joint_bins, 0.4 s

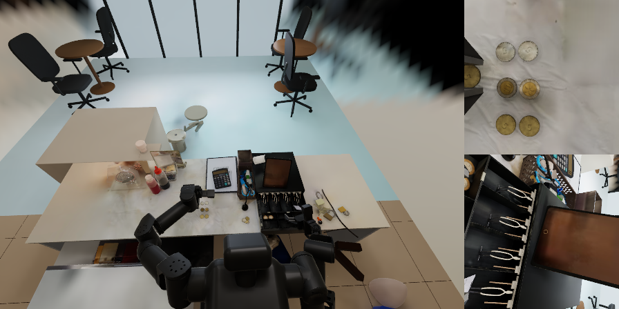R joints 21 -12 -27 -153 -1 70 41, 366 -321 162, 81 23 -55, 28 -96 1, 107. L joints -57 47 -70 -95 -20 47 -81, 480 258 42, 0 0 -100, -100 -3 0, 25. Camera -89 47 1243, 64 -2 -77, -4 -100 0

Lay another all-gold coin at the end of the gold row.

128 128 128 128 128 128 128 255 137 110 112 92 109 183 125 49
